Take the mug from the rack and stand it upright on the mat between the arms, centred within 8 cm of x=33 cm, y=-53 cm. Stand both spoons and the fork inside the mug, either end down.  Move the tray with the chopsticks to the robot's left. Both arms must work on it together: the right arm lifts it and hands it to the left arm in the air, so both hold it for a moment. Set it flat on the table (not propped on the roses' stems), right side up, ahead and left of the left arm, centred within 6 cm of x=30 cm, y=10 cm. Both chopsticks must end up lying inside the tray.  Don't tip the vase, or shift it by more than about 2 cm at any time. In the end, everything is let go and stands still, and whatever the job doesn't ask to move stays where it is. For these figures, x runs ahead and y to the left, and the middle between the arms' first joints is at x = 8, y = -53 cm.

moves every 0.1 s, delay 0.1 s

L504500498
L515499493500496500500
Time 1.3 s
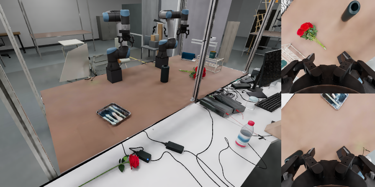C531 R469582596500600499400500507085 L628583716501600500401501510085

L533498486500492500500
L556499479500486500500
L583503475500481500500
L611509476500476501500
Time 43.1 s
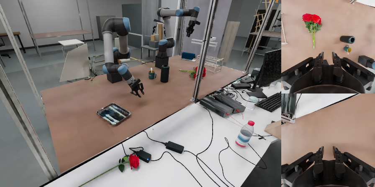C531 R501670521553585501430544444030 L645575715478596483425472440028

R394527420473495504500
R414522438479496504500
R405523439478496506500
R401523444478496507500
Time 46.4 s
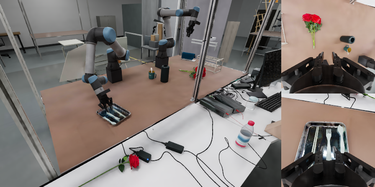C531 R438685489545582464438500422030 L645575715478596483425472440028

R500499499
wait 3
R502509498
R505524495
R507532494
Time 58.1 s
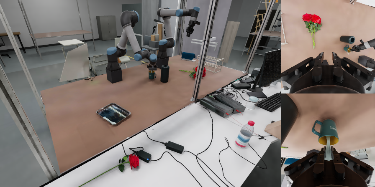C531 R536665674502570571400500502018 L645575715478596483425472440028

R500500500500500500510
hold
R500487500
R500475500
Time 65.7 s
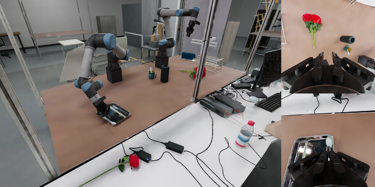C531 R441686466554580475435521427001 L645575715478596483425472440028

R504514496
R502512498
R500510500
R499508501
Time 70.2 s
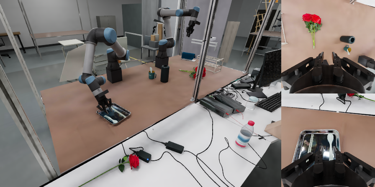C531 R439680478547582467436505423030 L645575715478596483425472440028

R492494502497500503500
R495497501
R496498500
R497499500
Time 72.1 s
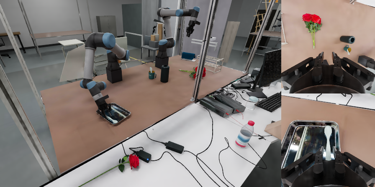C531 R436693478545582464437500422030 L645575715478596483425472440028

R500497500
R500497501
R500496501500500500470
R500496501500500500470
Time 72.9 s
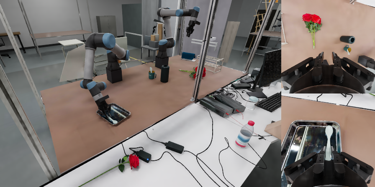C531 R437693478545581463437500422015 L645575715478596483425472440028

R500499500
R500498501
R499497502
R499496503
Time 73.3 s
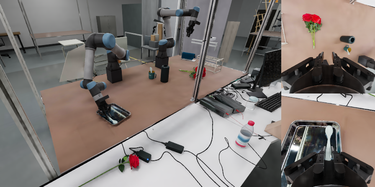C531 R437693477545581463437500422018 L645575715478596483425472440028

R499496503
R499496503
R499496502
R499496502
R498496502
R498495502
R498494502
R499494502
R498494501
R498494501
R498494501
R498494501
R498494501
R498494500
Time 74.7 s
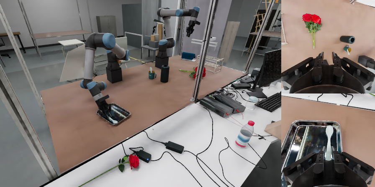C531 R437693478545581463437500422019 L645575715478596483425472440028

R498495500
R498496499
R499498499
hold
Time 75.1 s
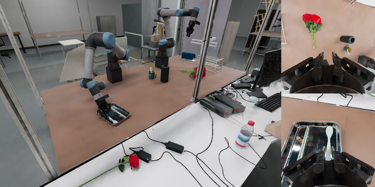C531 R437692478545581464437500422019 L645575715478596483425472440028

hold
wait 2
R500502499500500500505
R501503499500500500505
R501503499500500500505
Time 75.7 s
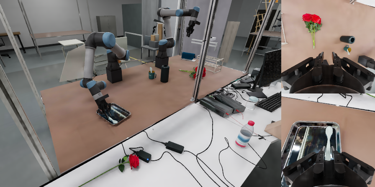C531 R437692478545581463437500422019 L645575715478596483425472440028

R501505500500500500505
R501506500
R502506501
R502505501
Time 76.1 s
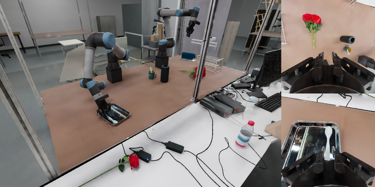C531 R437692478545581463437499422024 L645575715478596483425472440028

R502504501
R502504501
R502504501
R501503501
R501502501
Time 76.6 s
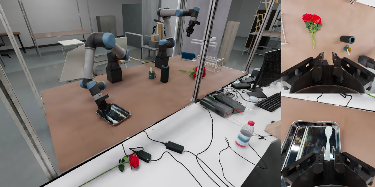C531 R437692478545581463437499422024 L645575715478596483425472440028

hold
hold
hold
hold
R500500500500500500476
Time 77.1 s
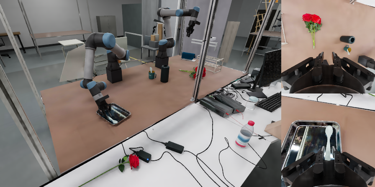C531 R437693478545581463437500422024 L645575715478596483425472440028

R500500500500500500476
R500500500500500500476
hold
R500489500500500500485
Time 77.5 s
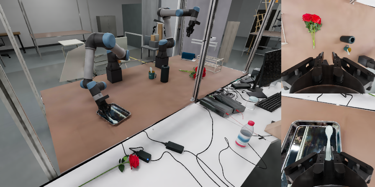C531 R437693478545581463437500422015 L645575715478596483425472440028

R500478500500500500485
R505461510501501500485
R509445519502501501490
R516438532504502502490
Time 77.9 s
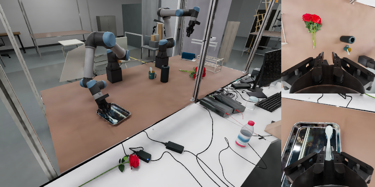C531 R437689479545582464437500422015 L645575715478596483425472440028

R522436543505503503490
R519450537504503502490
R514465527503502502490
R508479516
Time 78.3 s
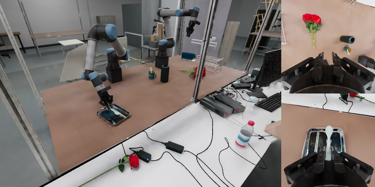C531 R441676487543584466435502424015 L645575715478596483425472440028

R504488508
R502493504
R501495502
R500496500
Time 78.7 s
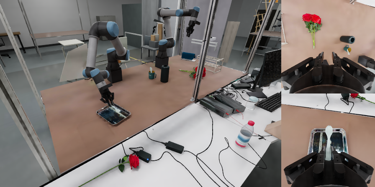C531 R443673490542584467435502424015 L645575715478596483425472440028

R500497500
hold
hold
hold
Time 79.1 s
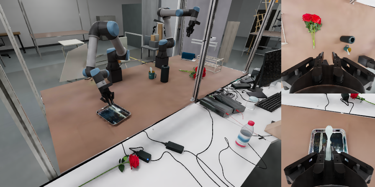C531 R443671490542584466435502424015 L645575715478596483425472440028

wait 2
R503501500
R512499503502500498490
R527497509505501496490
R545493516508502494490
R564489525512503493490
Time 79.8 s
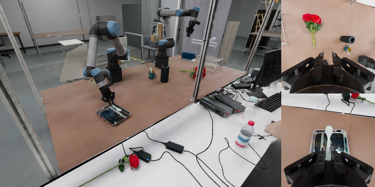C531 R446671491543584468435504424015 L645575715478596483425472440028

R583485535516503492490
R599482547519504491490
R612479560523505491490
R589483550519504493490
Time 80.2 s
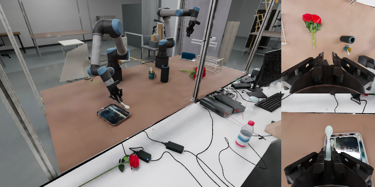C531 R464668499547585477433517427015 L645575715478596483425472440028

R596481561521504493490
R602479574524505494490
R582483561520504496490
R592479578524505497490
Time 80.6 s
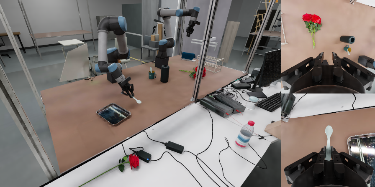C531 R487664513552585490432534435015 L645575715478596483425472440028

R598476594528506499490
R578480579523505499490
R585477597526505501490
R586475614529506504490
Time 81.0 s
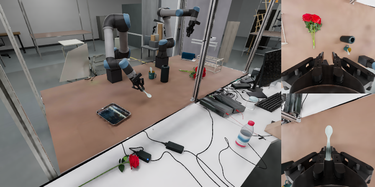C531 R509659533553585506430547446015 L645575715478596483425472440028

R568480595524505504490
R570477613527505507490
R568474629529506510490
R552479605524505508490
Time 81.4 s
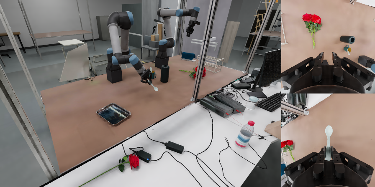C531 R527653558550584522426555460015 L645575715478596483425472440028

R551476622526506512490
R545474635527506515490
R533479609522504513490
R528477623523505516490
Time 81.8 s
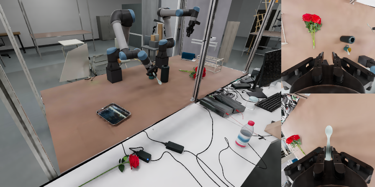C531 R539648587544582538419554476015 L645575715478596483425472440028

R521475632523505519490
R514480606518504516490
R508479616519504519490
R501478621519504521490
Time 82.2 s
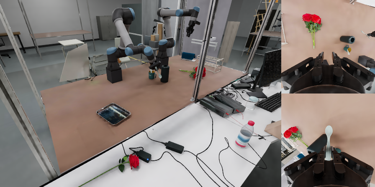C531 R545642616534579551412545488015 L645575715478596483425472440028

R494476629519504524490
R492481602515503520490
R486481601513503521490
R482482596512503521490
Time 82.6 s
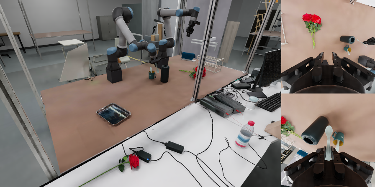C531 R544637644522576561405530497015 L645575715478596483425472440028

R478482595511503522490
R475483589510503521490
R475485578508502520490
R477488563506502516490
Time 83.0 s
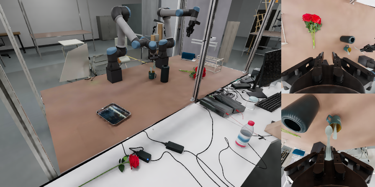C531 R539633666510573568401513501015 L645575715478596483425472440028

R483491546504501512490
R488494529503501508490
R493497517502500504490
R496498509
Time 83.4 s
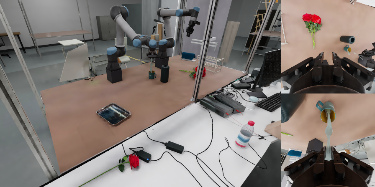C531 R534630679503571570400501502015 L645575715478596483425472440028

R498499505
R499500503
hold
hold
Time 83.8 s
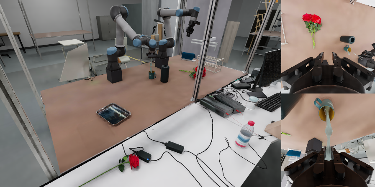C531 R533630680502571571400500502015 L645575715478596483425472440028

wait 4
R503510496
R507534490
R510566483
R510595479
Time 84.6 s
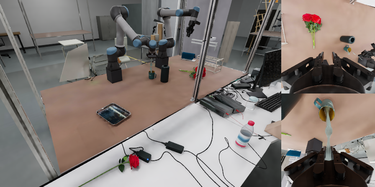C531 R534633680502570571400500502015 L645575715478596483425472440028

R506607478
R502596483
R499570488
R498544493
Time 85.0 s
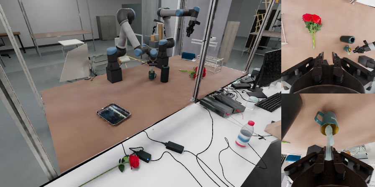C531 R536655675502570571400501502015 L645575715478596483425472440028

R498525496
R499513497
R499507498
R499504498
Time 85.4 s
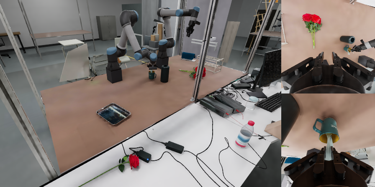C531 R536663674502570571400501502015 L645575715478596483425472440028

hold
hold
hold
hold
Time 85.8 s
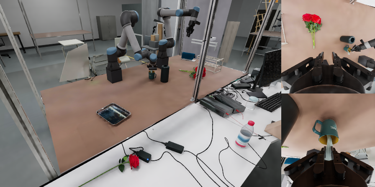C531 R536664674502570571400500502015 L645575715478596483425472440028

R500498501
R500498501
R501498501
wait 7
R500500499500500500514
R500500499500500500513
R500500499500500500513
